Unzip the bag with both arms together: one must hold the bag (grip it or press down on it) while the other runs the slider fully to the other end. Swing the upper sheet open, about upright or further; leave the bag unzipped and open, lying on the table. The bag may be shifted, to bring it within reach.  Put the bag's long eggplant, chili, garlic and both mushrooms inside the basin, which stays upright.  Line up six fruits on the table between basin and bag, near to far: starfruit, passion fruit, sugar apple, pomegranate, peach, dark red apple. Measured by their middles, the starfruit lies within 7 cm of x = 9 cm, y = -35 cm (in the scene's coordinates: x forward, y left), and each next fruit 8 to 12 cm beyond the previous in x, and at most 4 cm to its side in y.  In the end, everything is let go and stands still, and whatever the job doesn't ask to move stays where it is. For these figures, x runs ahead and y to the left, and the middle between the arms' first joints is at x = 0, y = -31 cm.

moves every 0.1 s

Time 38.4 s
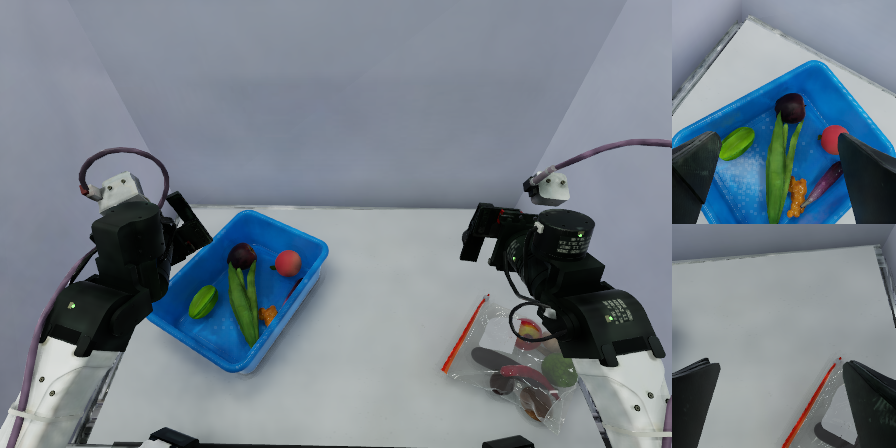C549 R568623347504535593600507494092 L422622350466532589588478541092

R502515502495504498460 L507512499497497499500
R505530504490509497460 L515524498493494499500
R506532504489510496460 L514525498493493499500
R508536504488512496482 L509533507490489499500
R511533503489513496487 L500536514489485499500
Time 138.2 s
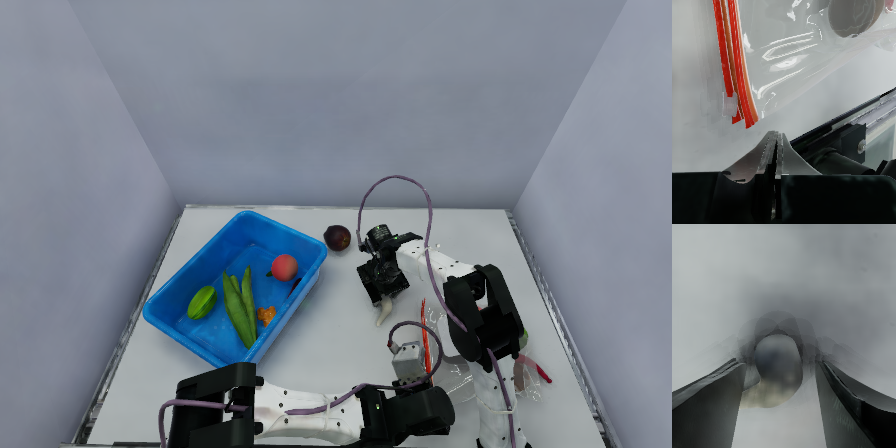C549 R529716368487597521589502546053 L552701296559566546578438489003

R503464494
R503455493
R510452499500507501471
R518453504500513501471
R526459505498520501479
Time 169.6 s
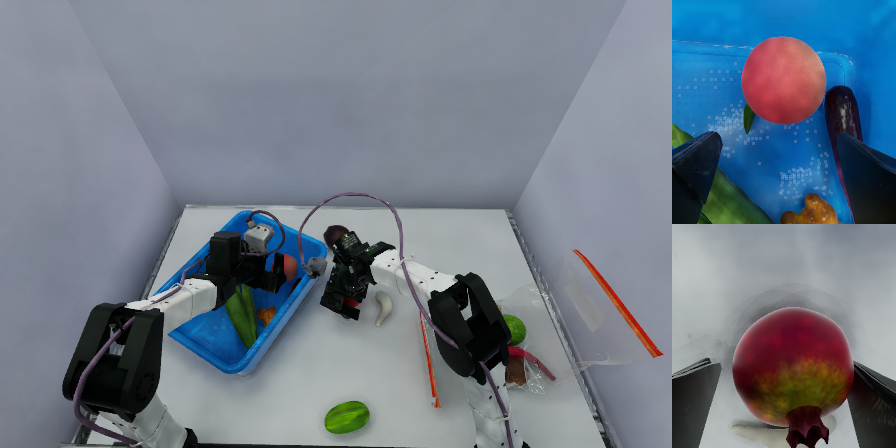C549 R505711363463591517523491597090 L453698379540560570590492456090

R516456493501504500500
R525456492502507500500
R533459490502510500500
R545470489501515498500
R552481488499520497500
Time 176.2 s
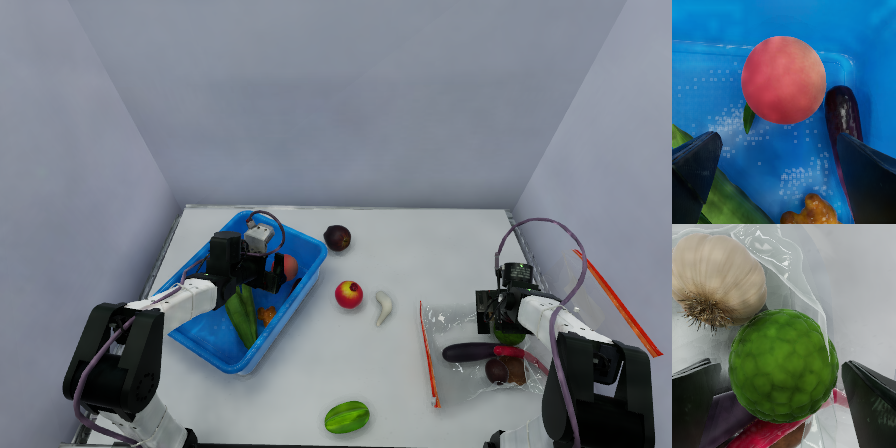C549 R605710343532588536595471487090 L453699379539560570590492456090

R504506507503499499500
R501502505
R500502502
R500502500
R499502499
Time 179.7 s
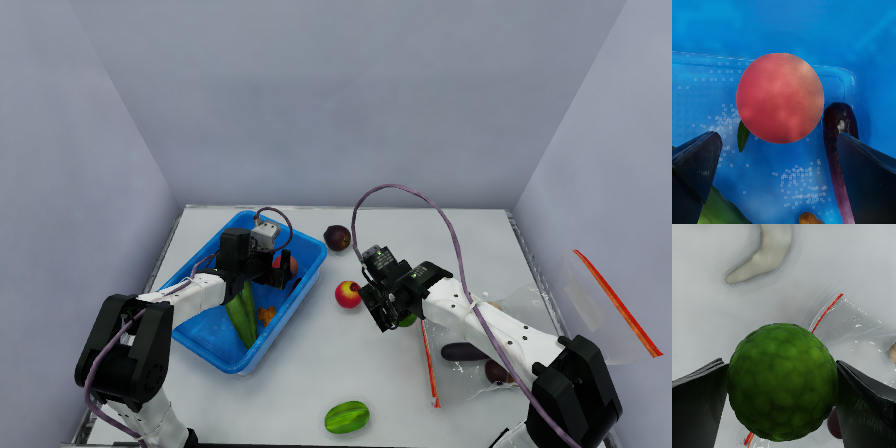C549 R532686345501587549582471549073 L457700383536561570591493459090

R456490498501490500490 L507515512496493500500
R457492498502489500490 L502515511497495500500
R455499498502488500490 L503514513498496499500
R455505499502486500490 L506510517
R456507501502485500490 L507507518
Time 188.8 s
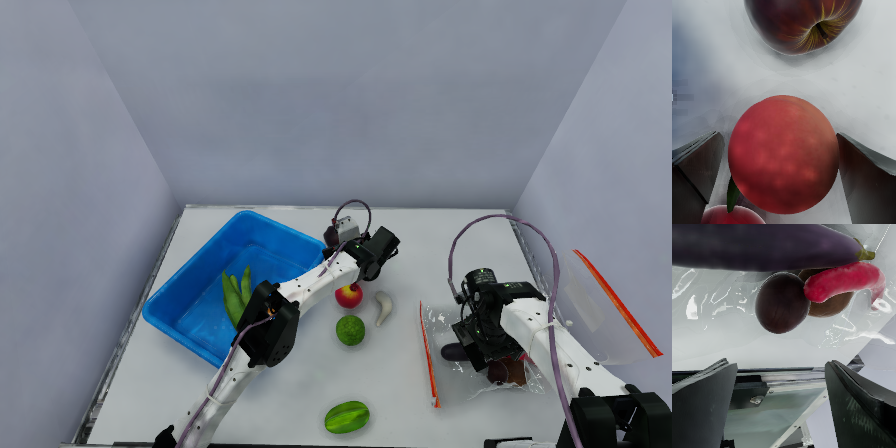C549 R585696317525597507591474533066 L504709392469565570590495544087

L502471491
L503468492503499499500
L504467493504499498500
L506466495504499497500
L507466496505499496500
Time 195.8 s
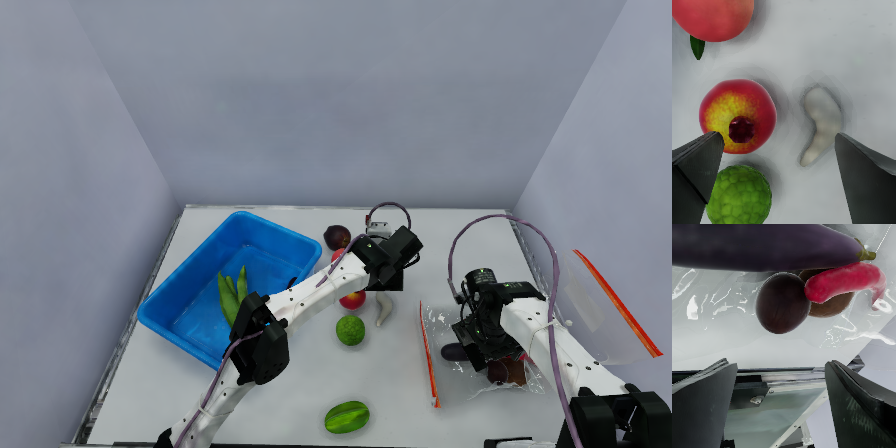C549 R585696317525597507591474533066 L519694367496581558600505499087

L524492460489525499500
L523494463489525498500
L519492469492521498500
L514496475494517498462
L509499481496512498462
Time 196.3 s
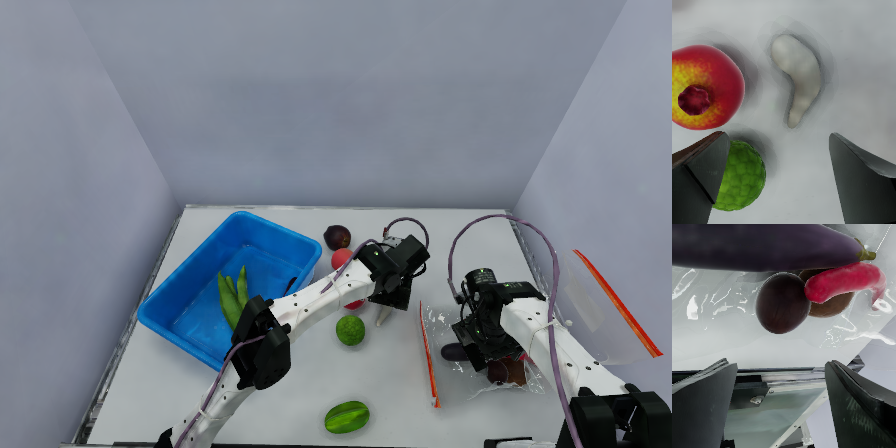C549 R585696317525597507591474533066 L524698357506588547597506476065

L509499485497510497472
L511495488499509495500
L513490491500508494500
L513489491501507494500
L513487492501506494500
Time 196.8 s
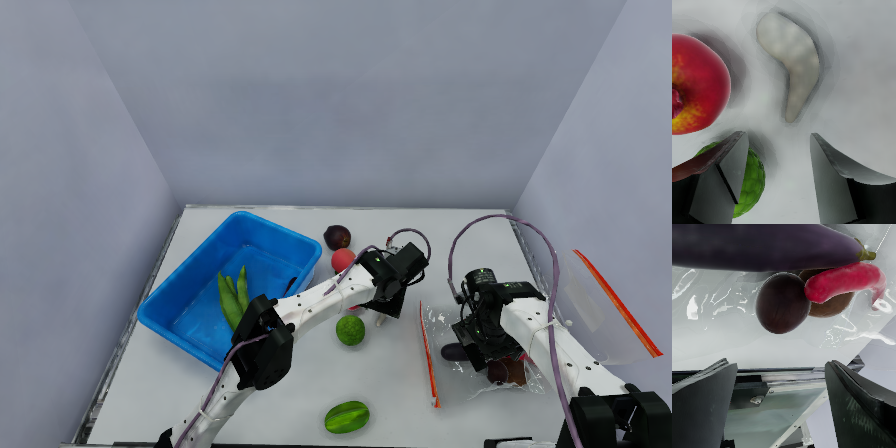C549 R585696317525597507591474533066 L524703355508591541595506469050

L512489492501506494500
L511490491501506495500
L510488492501505495500
L509485494502504495500
L510482495502503494500
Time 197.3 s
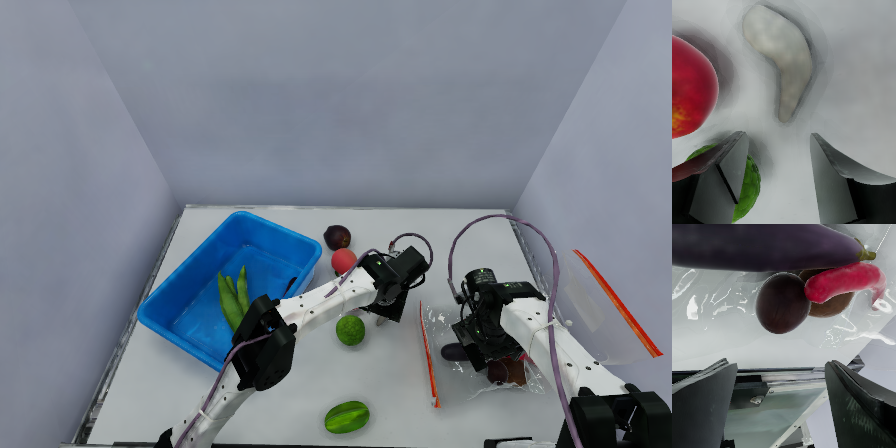C549 R585696317525597507591474533066 L525705353509591540594505466050

L509482496502503495500
L508482495502503495500
L508482495502503495500
L507483496502502495500
L506484498502501496500
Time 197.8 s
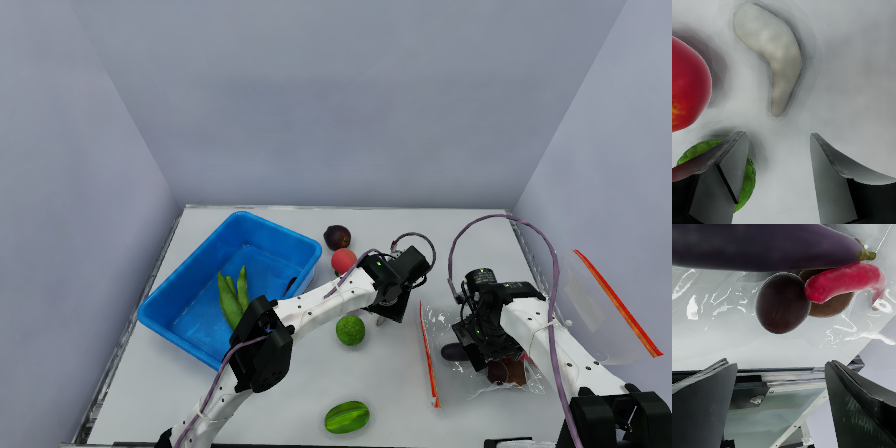C549 R585696317525597507591474533066 L527702352513591540593503464050

L503490500502500497500
hold
L499505501
L499506500
L499505501
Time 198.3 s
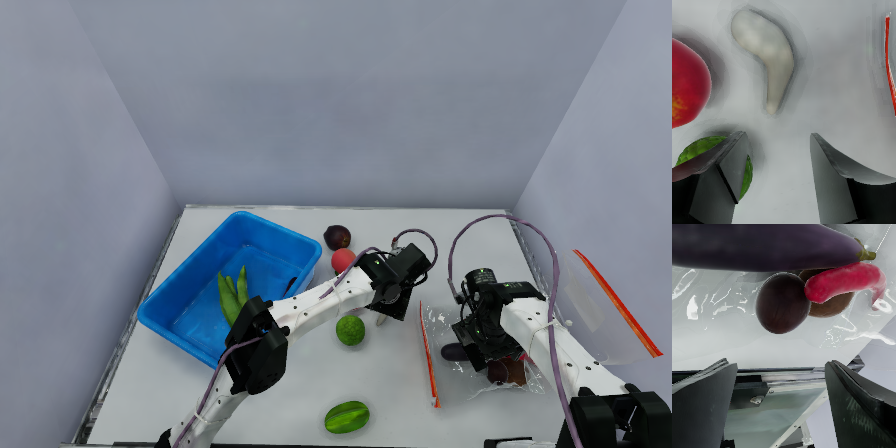C549 R585696317525597507591474533066 L528700352515590542593501464050

L499505501
L499504501
L499504500
L499504501
L499504501
L499504501
L502511507500496501500
L505519514501493500500
L508526520502490500500
L509529524504487500500
R503514501501500497500 L508524524504489499500
R506526502503500494500 L506517523504491499500
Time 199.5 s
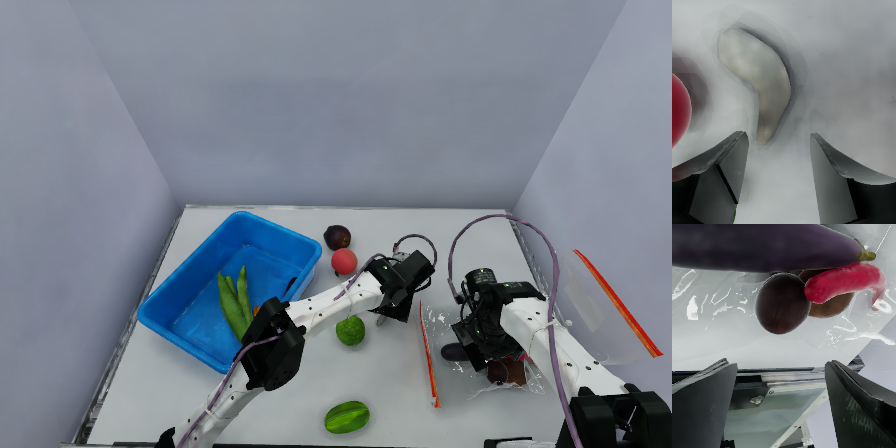C549 R585697317525597508591474533066 L531710355511590542595503470050

R506528501502500494500 L503508518504494498500
R508530501502500494500 L502507519504495498500
R508526506503500495500 L499509518503495499500
R508522507503500496500 L498511518502495499500
R508521505502499497500 L497512517502496500500
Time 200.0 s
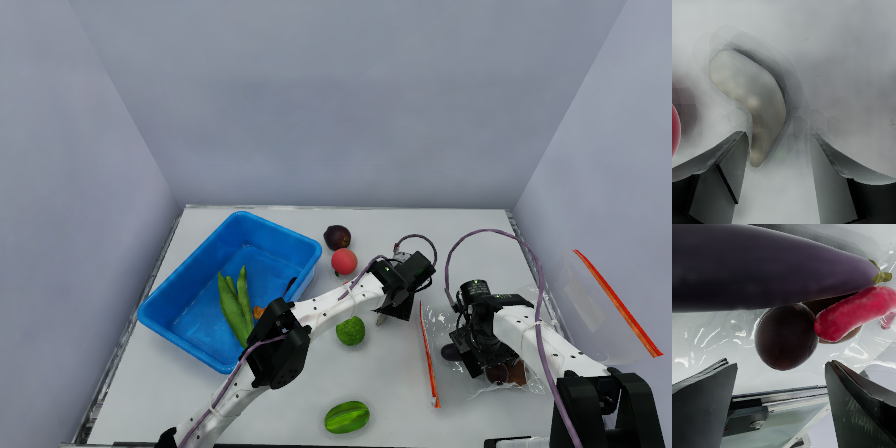C549 R587706318528596508590471532066 L532713358511589544596502472050

R509518504502500497500 L498509515502496500500
R509517502501499497500 L499504514502496499500
R508516500 L500502513503497499500
R507515500 L499503513502497499500
R506511499 L498503512502497499500
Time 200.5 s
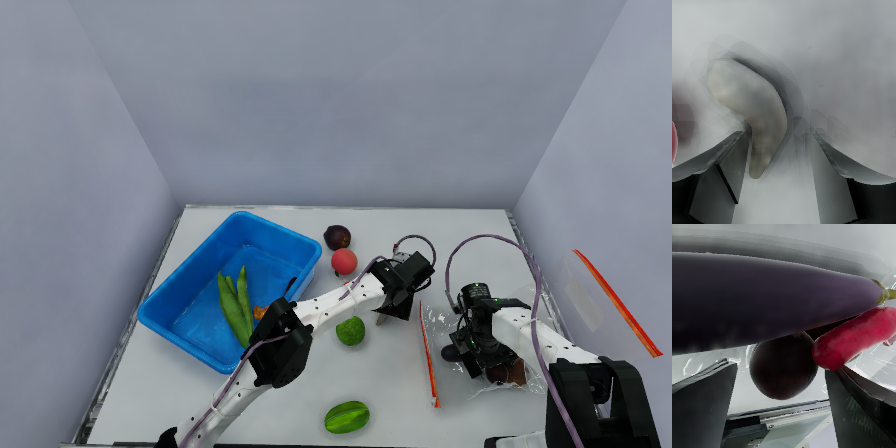C549 R588711319529595509590470532066 L532715359511589544596502472050

R506511499 L498506513502497500500
R506510498 L498508514502497500500
R506510496 L498509513502497500500
R506508496 L498507513502497500500
R505506496 L498503512502497500500
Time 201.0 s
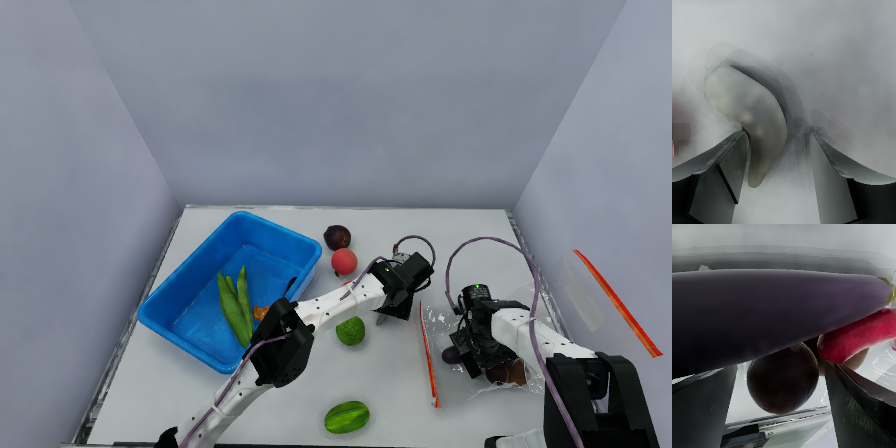C549 R589713320529595510590470532066 L533716360511589544596501472050

R504505496 L497503511502497500500
R504505495 L497503511502497500500
R504505494 L496503510501497500474
R503504495 L496502509501497500474
R503502497500500499460 L497502507501498501480
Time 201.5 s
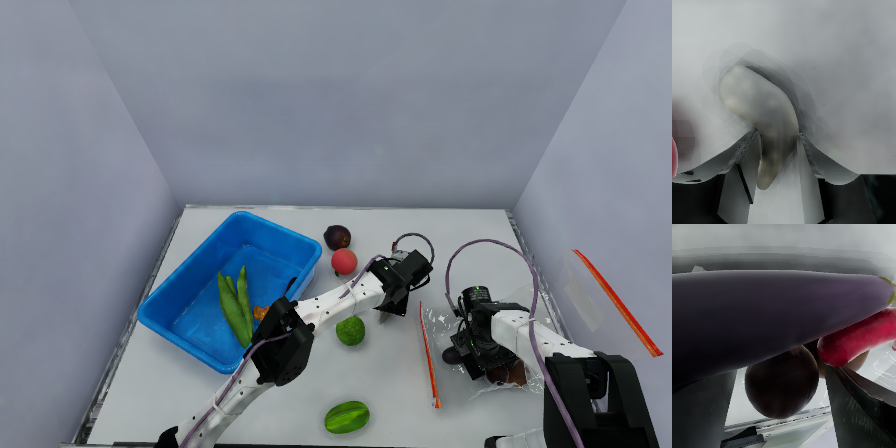C549 R590714319531595510589468533061 L533716362511588546597501474031

R501502497500500499460 L497503503500499501493
R499502497499500501460 L499502500500500501469
R498501497499500501460 L499502497499500501469
R498501497499500501460 L499502497499500501470
R498501497499500501460 L499502497
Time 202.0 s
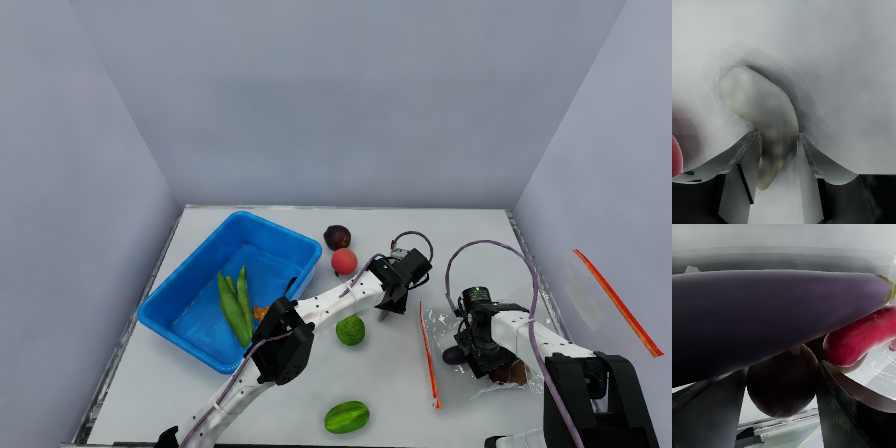C549 R590714319531594510589467533050 L532716364511588547597501475031

R498501497 L499502497
R498501497 L499502497
R499501497 L499502497
R499501498 L499502497
R499501498 L499502497
R498501499 L499502497
L499502497
L499502497
L499502497
L499502498
L499502498
L499487498500501500490
L499472498501502500490
L499462498
L501448502503503497490
L504439505505504494490
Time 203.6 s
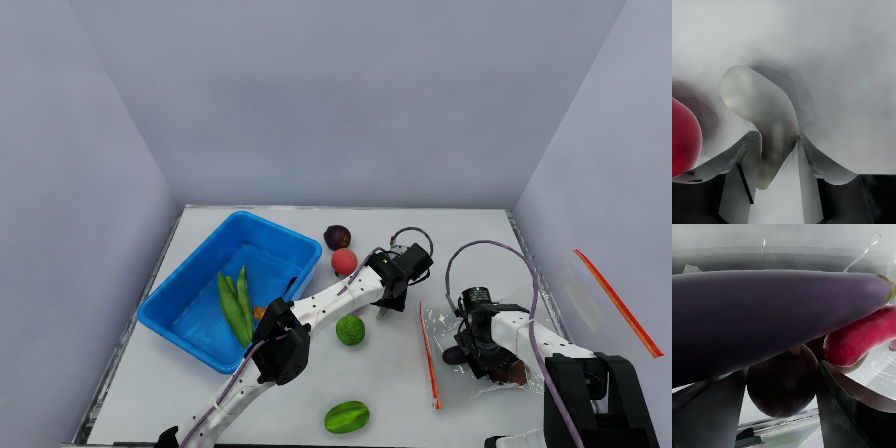C549 R590714319531594510589467533050 L531710362509589545597503475031

L502442504505504495490
R493481497500498500490 L497433502505506495490
R485462495500496500490 L494421503507506493490
R473447494500494500490 L484419501507507493490
R464436501503493500490 L473415500507508492490
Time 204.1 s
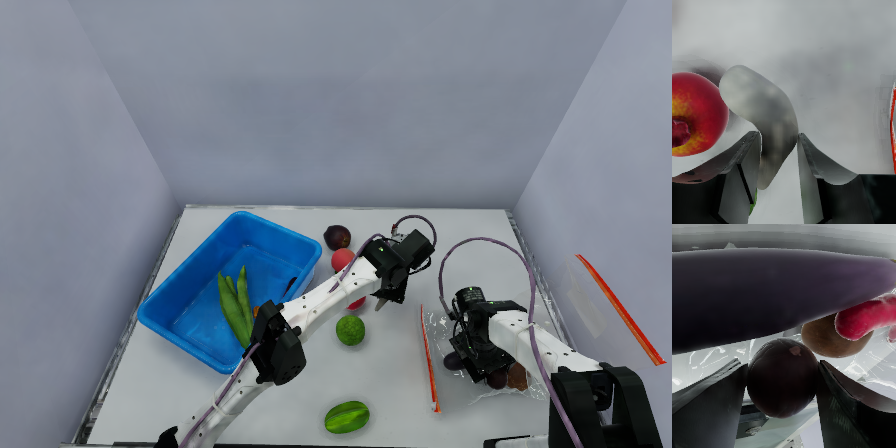C549 R585707316529595508587470539050 L528697361510589545596505471030

R474449506505496499490 L478423503508506491490
R474462503504497499490 L476427506507506491490
R473471500503497498490 L478438508506507492490
R468470503504496498490 L475454503502508496490
R460472510507494499490 L466460499500508499490
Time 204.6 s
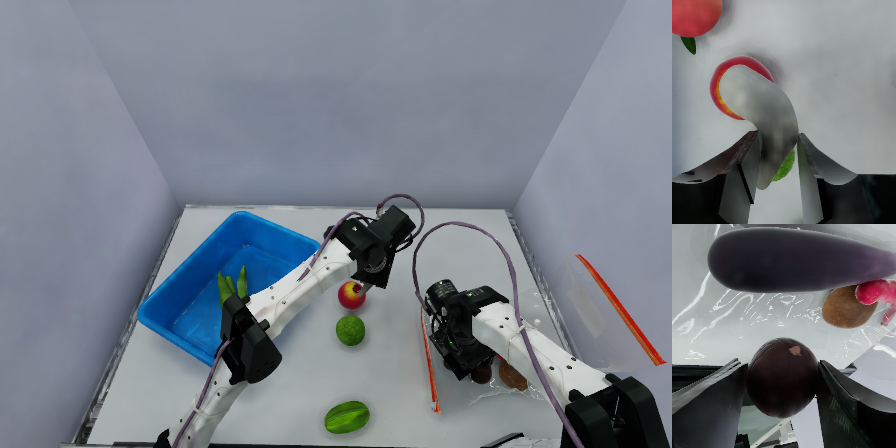C549 R571697315528596509583471548050 L517681362513588546594504467030

R459476510507495499490 L461457497500508499490
R461481509506495499490 L460456496501508498490
R459485510506495499490 L459457496502508497490
R457487512507495500490 L458462497503508497490
R457489513508496500490 L460467497503508497490
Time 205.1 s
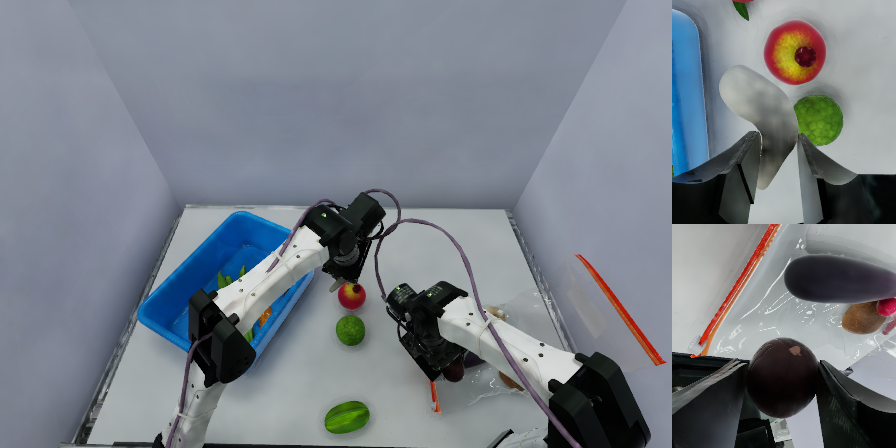C549 R556695314528595511577471557050 L500675360509591540592508462030

R455491514508495501490 L461471499503508496490
R454492515508496502490 L462473501504508495490
R455493515508496502490 L465474501504508495490
R453494514508495502490 L464474501505509495490
R451496514508495502490 L464474502506509495490
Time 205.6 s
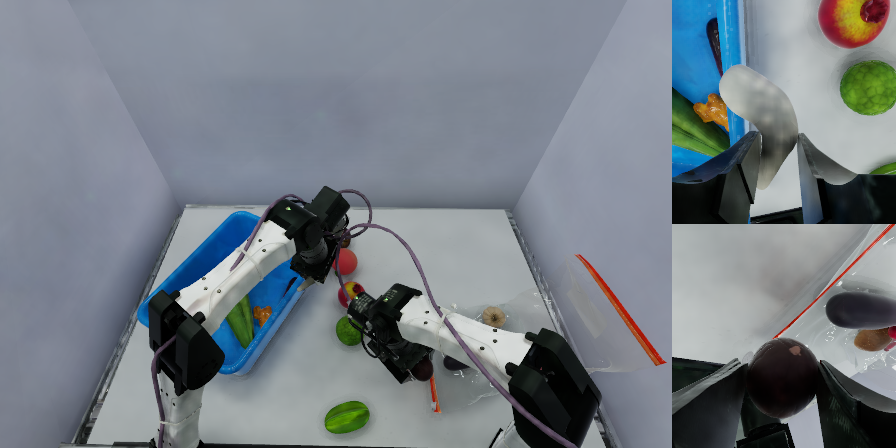C549 R540697315527595514571470564050 L483674359506593535590510458030

R452496514507495503490 L465476501505509495490
R451498514507494503490 L464476501506509495490
R451499514507493503490 L464477502506509496490
R452499513507492504490 L465480500505509496490
R450502513507491504490 L464480500505509496490
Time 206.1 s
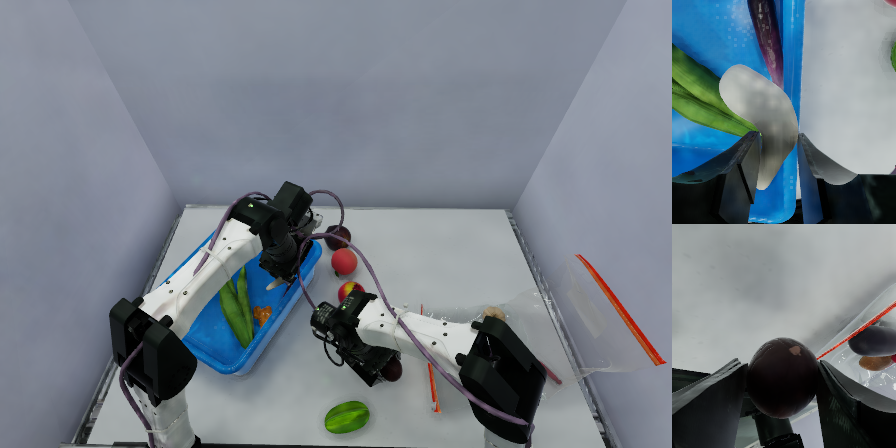C549 R524701316527595516564470571050 L467672358505594533588511454030

R450505514507491504490 L462481499505509497490
R450506515507492505490 L463482498504509497490
R452513515507493505490 L462482497504509498490
R455517515508493506490 L460483496504510498490
R458517515508494506490 L463485495503510498490
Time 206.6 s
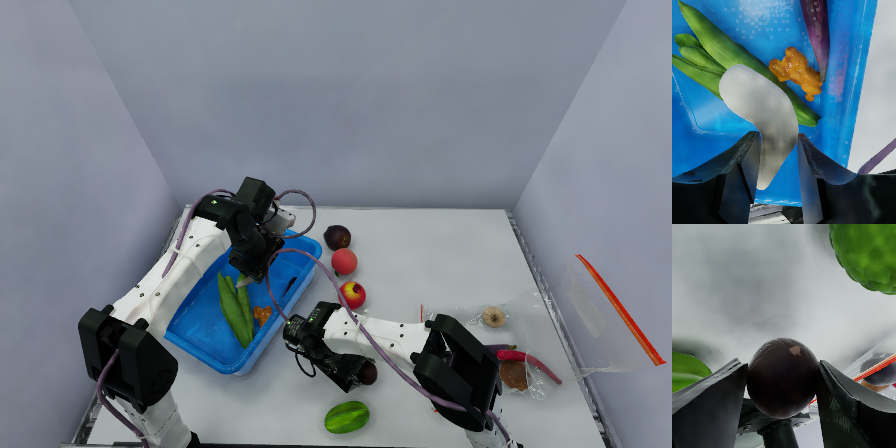C549 R512709316527595518557470576050 L450671358504595530586512450030

R465517515508495507490 L461488494503510499490
R471515517508495507490 L462490495503510499490
R477512517508496507490 L464493494503510499490
R481505516507497506490 L464497495503511500490
R485502514507497505490 L464501496503511500490
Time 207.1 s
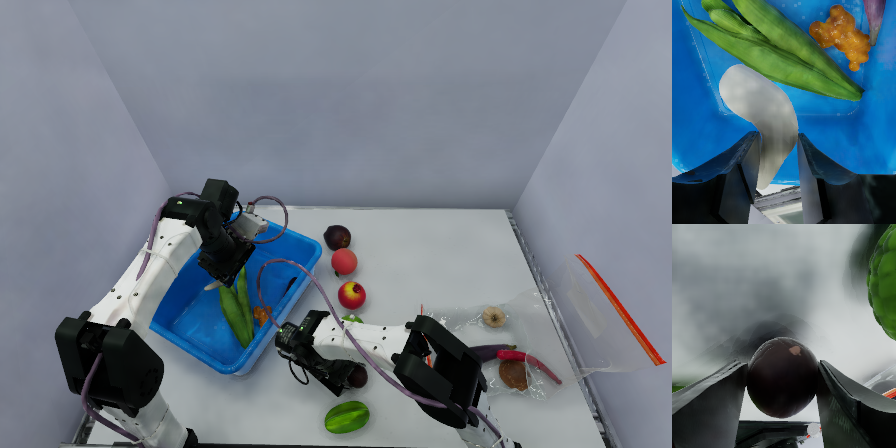C549 R507715316525595519555470578050 L433673356501597525583513445030

R485502514507497505490 L468502496504511500490
R486502514507497505490 L470508499505511500490
R486502514507497505490 L472513502507511499490
R485502514507497505490 L476514505508511499490
R486502513506498505519 L479518508509510498490
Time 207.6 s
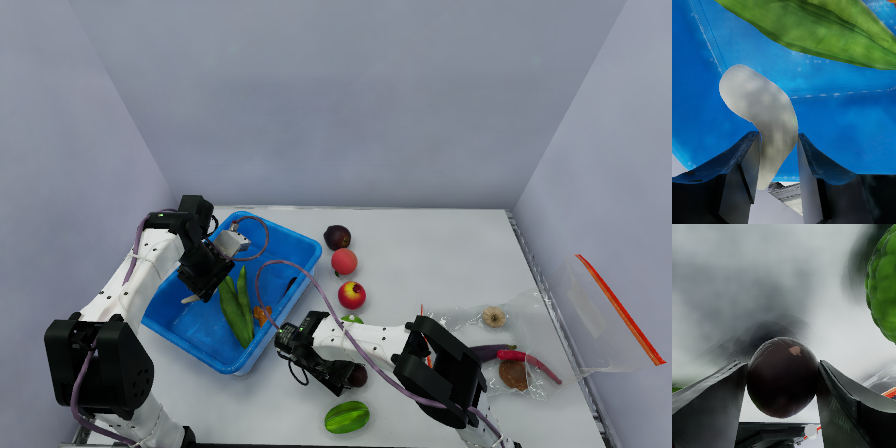C549 R507715317525595521554469578050 L420682352499598517579511439030

R486502512506499505519 L483522511510510498490
R487502510504500505518 L487522512510509498490
R494499505502500502500 L490525513511508498490
R494499505502501503500 L493527515511508498490
R494499504502501503500 L495528515511507498490
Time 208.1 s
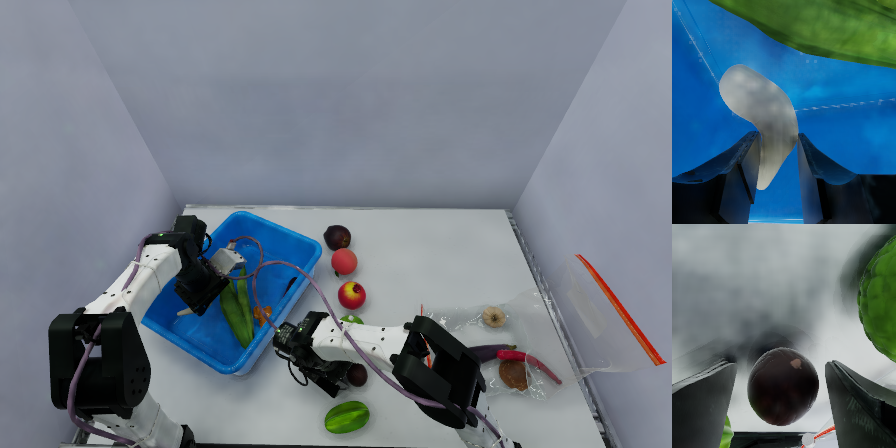C549 R505715318523595524553468579067 L414696350499599516574511434030

R492492502502501503500 L498530516510507498490
R490484499502501503500 L500534517510506498490
R490481499502501503500 L501533517509506498490
R489472496502502503500 L501534516508505498490
R492464493 L501530517508505498490
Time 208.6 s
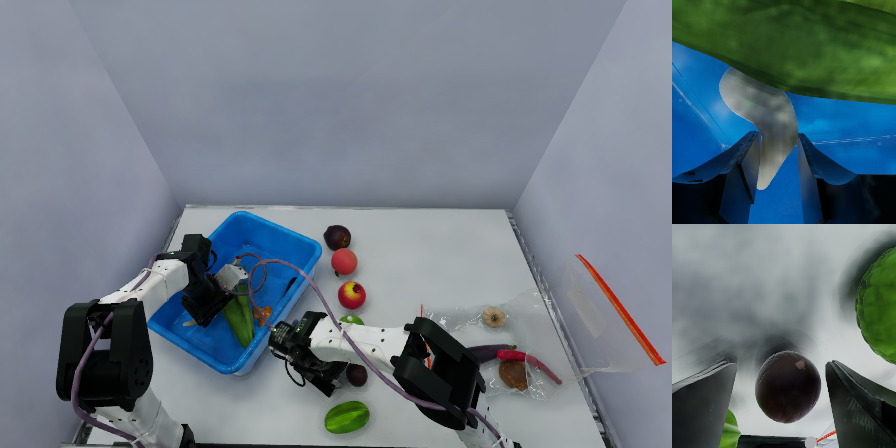C549 R502714319519595526554468578067 L413710350498599516572512431030

R507456494500501500500 L502518517509504498490
R522450495498499499500 L502509515509504498490
R531450496497499498500 L502500514509503498490
R541451497496496499500 L502499511507503498518
R551457500494495500500 L502498509506503498518
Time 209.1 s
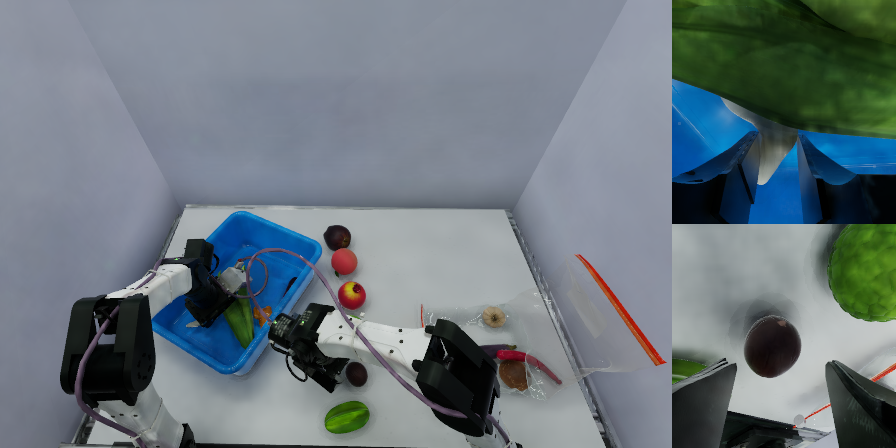C549 R505703319516595527552469580067 L413714352498598519571515431037

R557467500493493499500 L502498508506503498518
R556472500492492500500 L503497507505502497500
R552475500492490501500 L503496506504501497500
R547478500492490502500 L502494506504501498500
R547480501492490503500 L501487502
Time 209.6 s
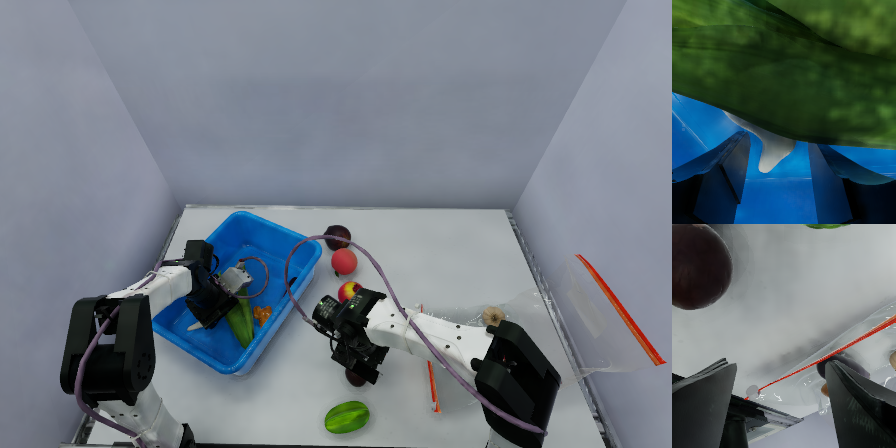C549 R525698320516597521545474585067 L414715353501598522569515430047

R547481501493490503500 L500480499
R545483500493490503500 L500476497
R546484499493490503500 L500475495
R546485500493489504500 L501474494
R545487498493490503500 L501473496
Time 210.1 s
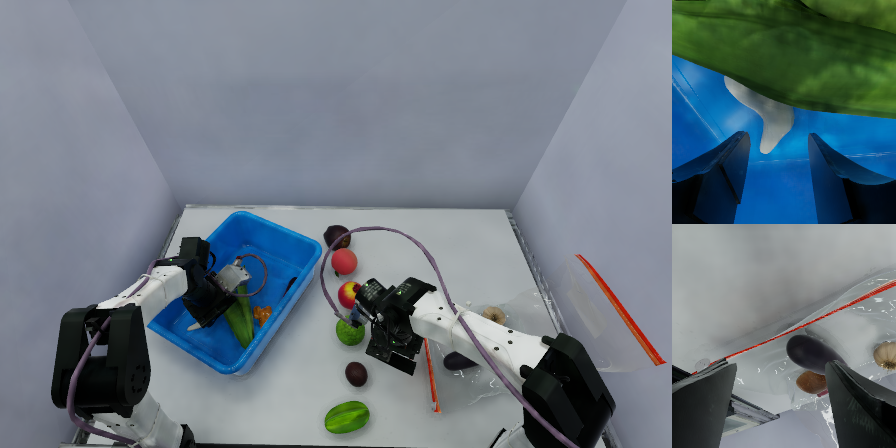C549 R542695323512598516539481590067 L414709352501597524569516429047

R546487498493489503500 L500476499
R545487498494489503500 L500482501
R544488496493489503500 L500488501
R545488496493489503478 L500491501
R545488495493488503478 L500491503
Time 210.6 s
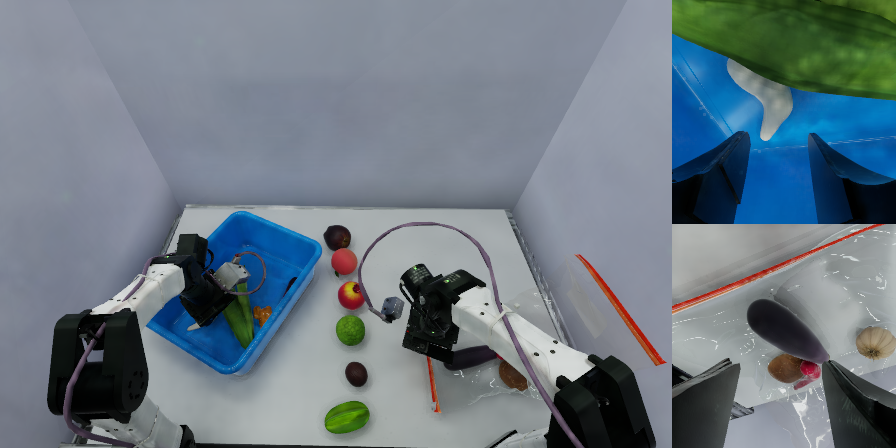C549 R558693326509599513533484593062 L414706351501597523569516429047

R543490493492488503483 L500491504
R543490492491488504500 L500492504
R543490491490487504500 L500494503
R541491490490487504500 L500498500
R540490491490485505500
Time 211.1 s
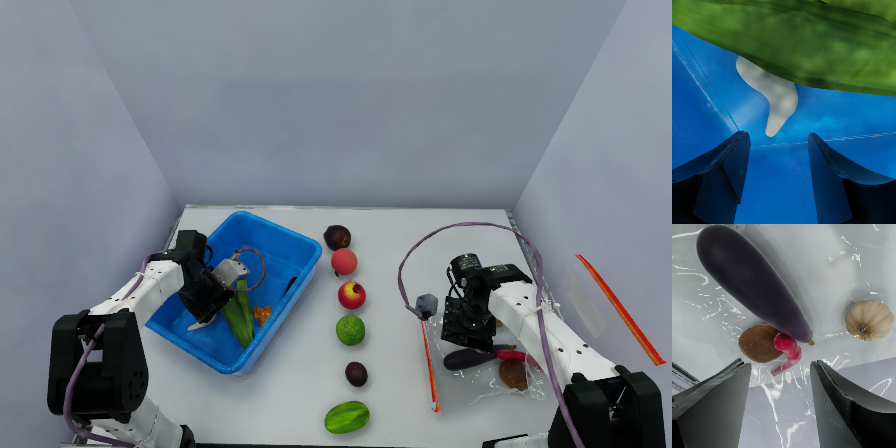C549 R578692328507600507525491596045 L414704352501597524569516429047

R537490492491484505500
R533489494491484506500
R522490495492487505500
R516492494493489505500
R511494493495492505500
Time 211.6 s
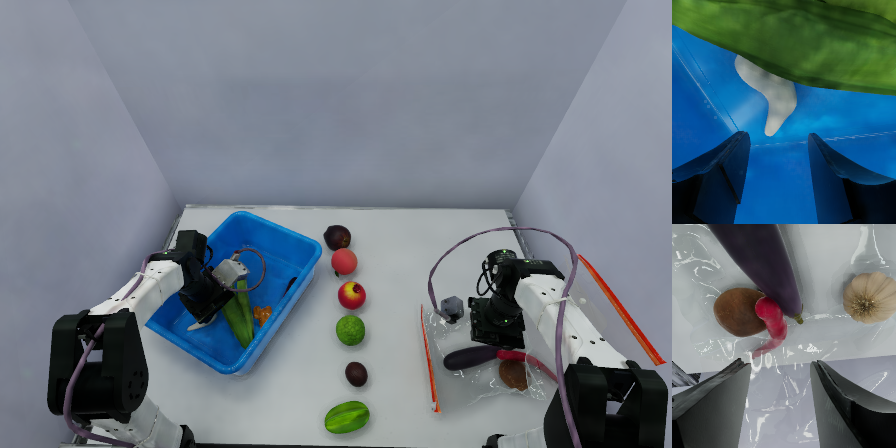C549 R591692329505600501513498599045 L414704352501597524569516429047

R512494492496495505500
R511494493497497505500
R507494494497497505500
R505493495497498505500
R504493496498498505500
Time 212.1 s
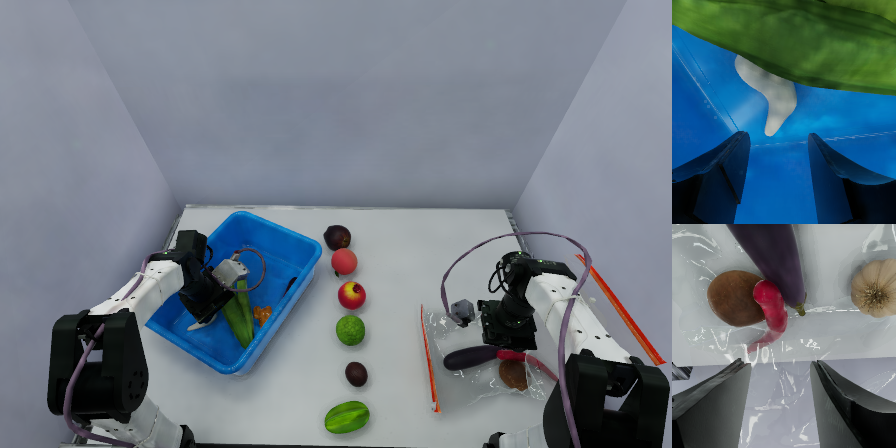C549 R597693328504600499510501599045 L414704352501597524569516429047

R504492496499499504500
R504492495499499504500
R502492496499499504500
R500492496499500504500
R498491496499500504500
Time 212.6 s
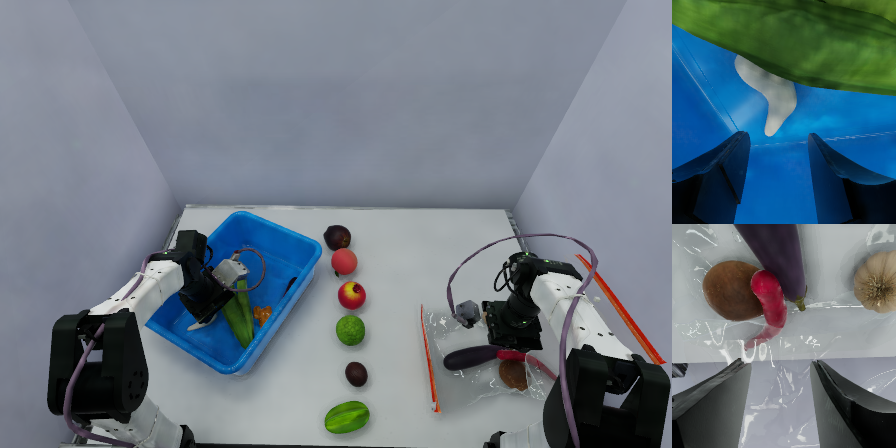C549 R599694328504600498509502600045 L414704352501597524569516430047

R497490496499500504500
R497490496500501504500
R496490496500501504500
R496492494499501504500
R496494493498500503500
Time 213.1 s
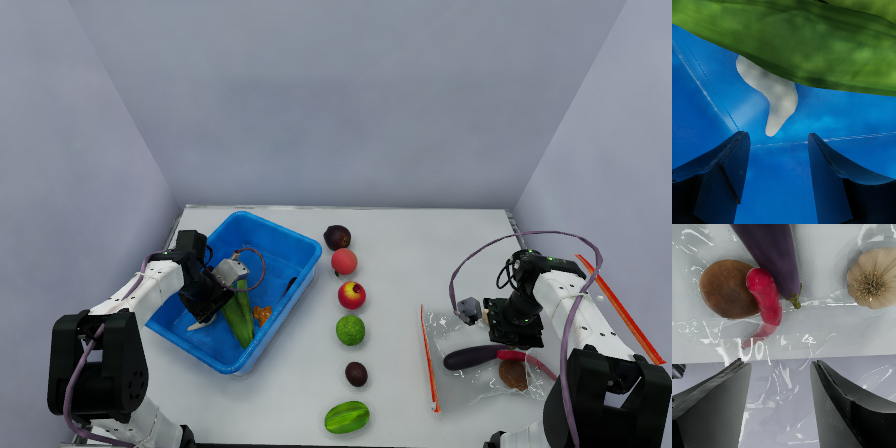C549 R599693329502600499509501600045 L414704352501597524569516430047

R496496493
R498497494
R499497497
R500498499
R501498501
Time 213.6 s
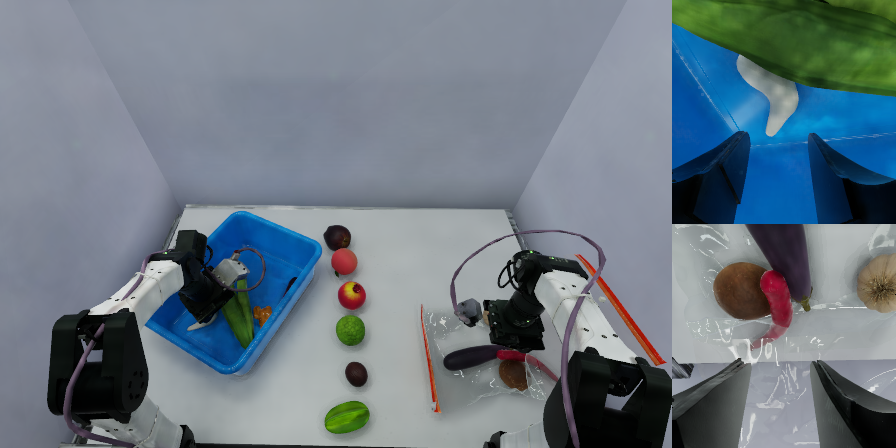C549 R598692327500600497509503600045 L414704352501597524569517430047

hold
hold
hold
R496512499500497500495
R492524498500493500495
R492524497500493500500
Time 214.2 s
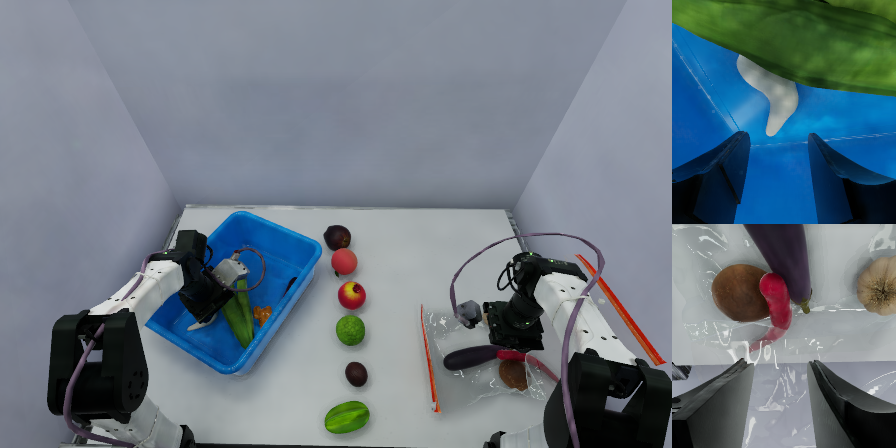C549 R598694326500600497507503600041 L414704352501597524569517430047

R491529497500493500500
R492527502502494499500
R493524502502495499500
R495523502501496499500
R497520503
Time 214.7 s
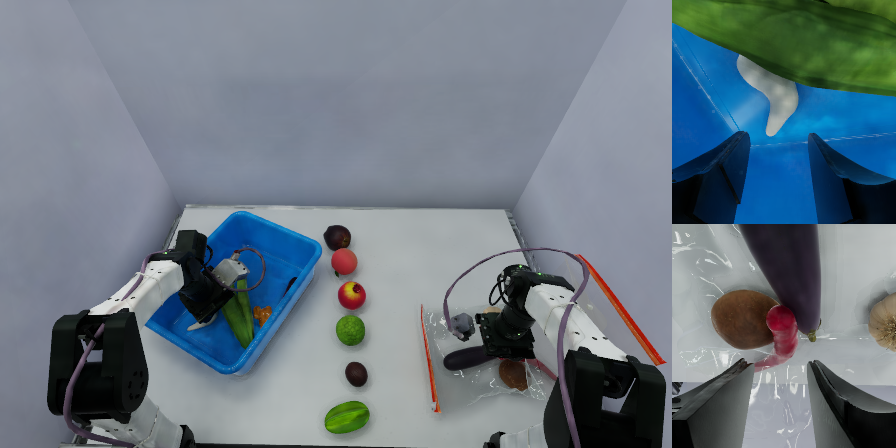C549 R596701326500600497503503600041 L414704352501597524569517430047

R498521502
R497521500
R497520500
R497520499
R497521498
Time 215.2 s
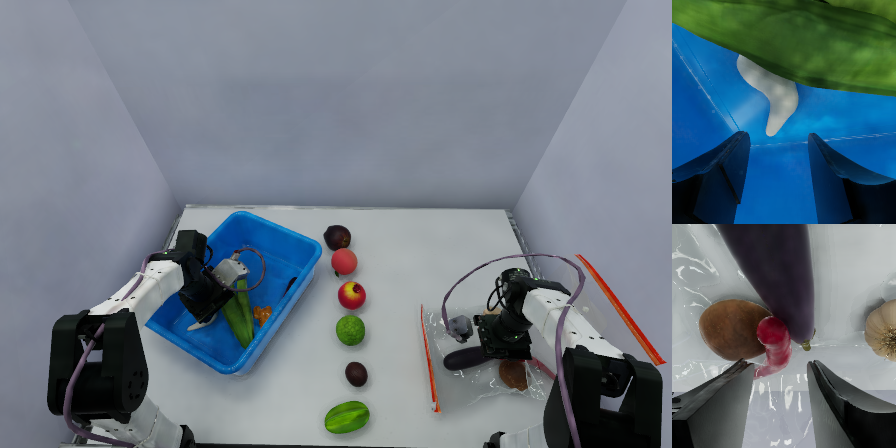C549 R597705327501600500502500600041 L414704352501597524569517430047

R497522497
R497519497
R497515497
R497513497
R496512496
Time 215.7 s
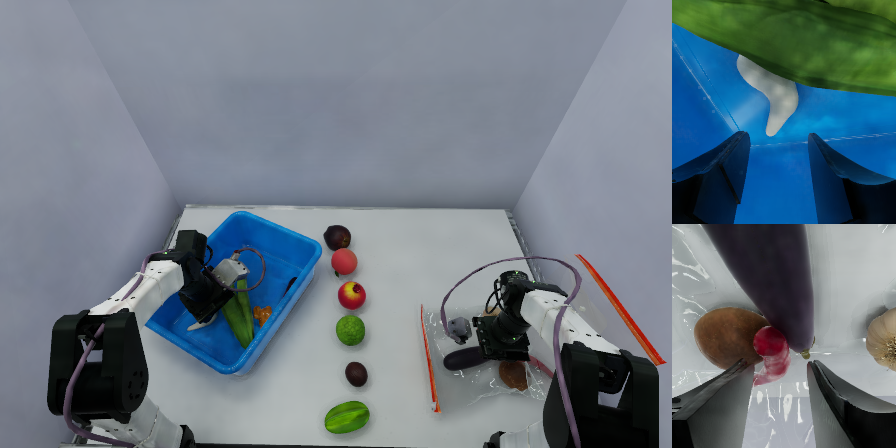C549 R597707327501600500502500600041 L414704352501597524569517430047

R496512496497499500476
R496512495497499500476
R497510495497499500482
R499506497
R500501500500500500483
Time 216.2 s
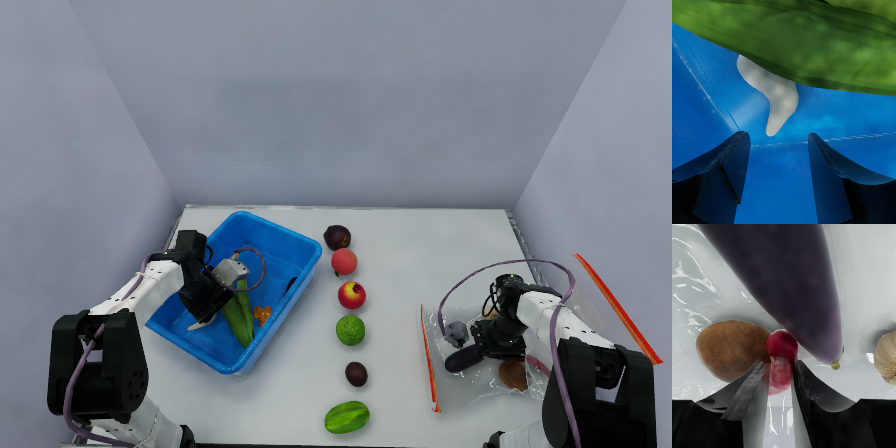C549 R596710326500600498501502600013 L414704352501597524569517430047

R501500500500500500484
R501500499500500500491
R501500499
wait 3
R500493500503507502500
R499486501506514504500
R499480502509521505500
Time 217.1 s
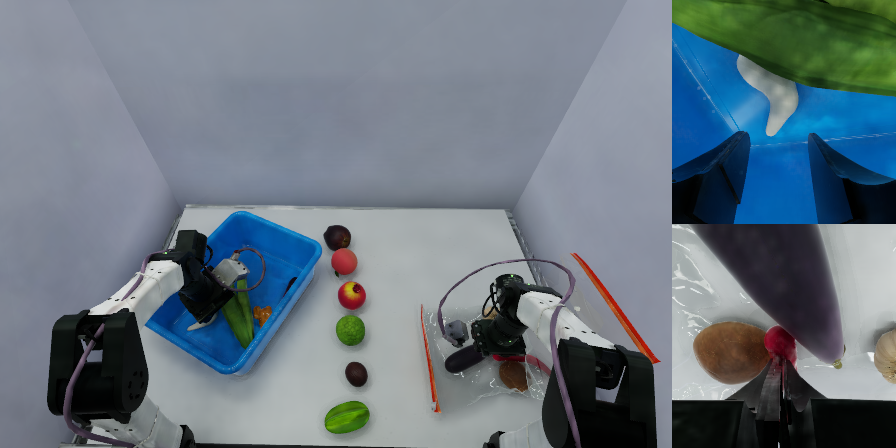C549 R595709326500600499505501600000 L414704352501597524569517430047

R499475504512526507500
R499474507514529508540
R498475509514529509540
R498478512514529509540
R498478515515529509533
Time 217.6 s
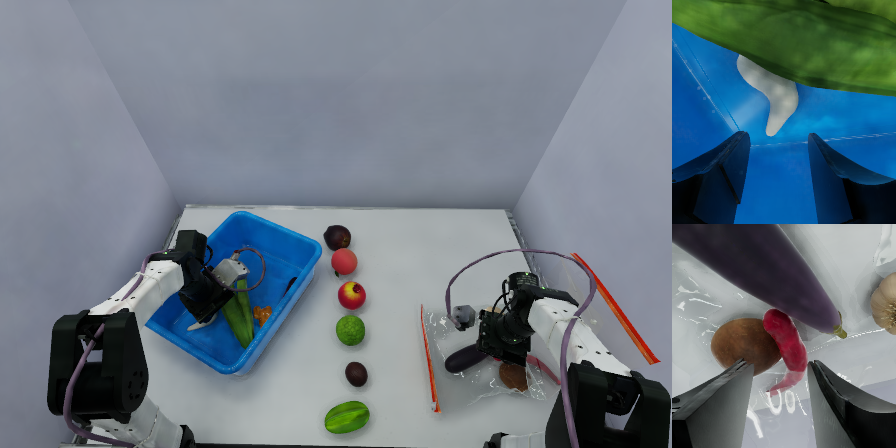C549 R595704326495599511534491594047 L414704352501597524569517430047

R499479519516530509529
R500479522517530508517
R501480525518530508500
R501481526518530508500
R501483527519530509500
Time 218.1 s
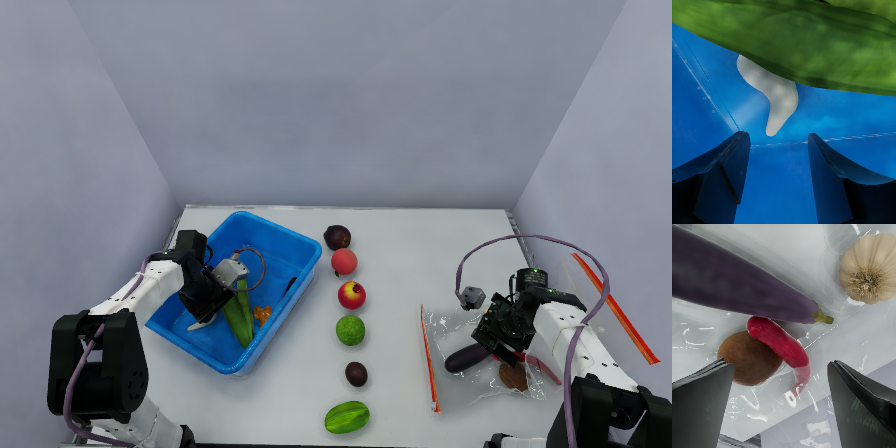C549 R595701330495597525562483577070 L414704352501597524569517430047

R501484526519530509500
R501486525519530509500
R501488523518530509500
R502489523518530508500
R503490524518530508500
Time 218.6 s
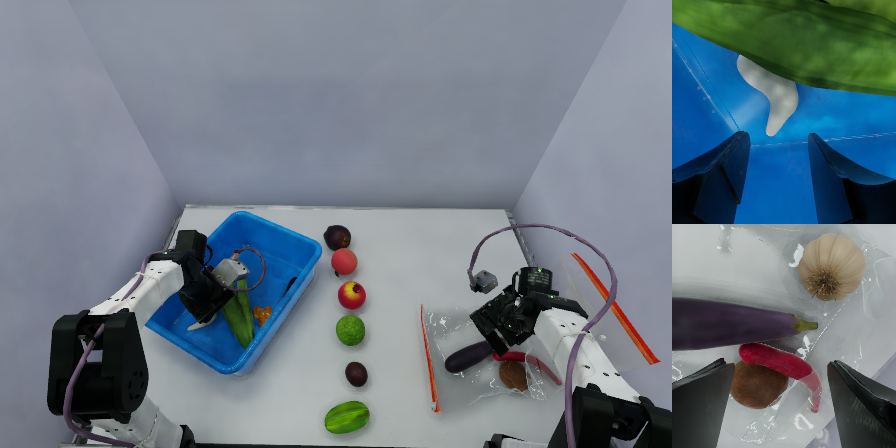C549 R594700335498592540584480551070 L414704352501597524569517430047

R504489521516523505500
R504490521514519504500
R504490520513516503500
R504492521513515502500
R504494520512515502500
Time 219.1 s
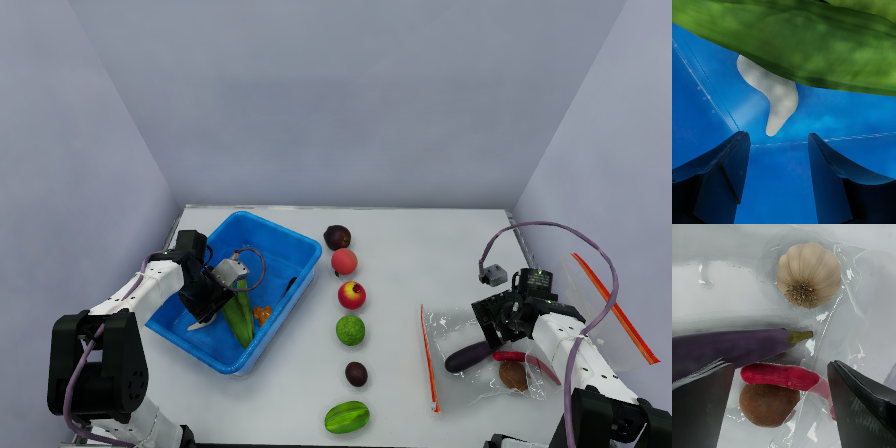C549 R595700338503588547593480531070 L414704352501597524569517430047

R504494519512513502500
R503492518510510501500
R503492515509507501500
R503491513507504500500
R502492512507503500500
